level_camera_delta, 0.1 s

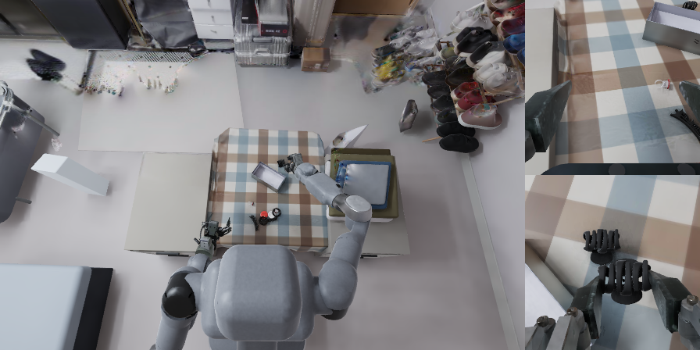R 178 1434 587, -17 86 47, 94 0 33, 43. L -192 1298 253, 17 55 82, 98 -1 -19, 88. Camera 1528, 1 94 34, 100 -1 0

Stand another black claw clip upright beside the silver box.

R502525497500501499489
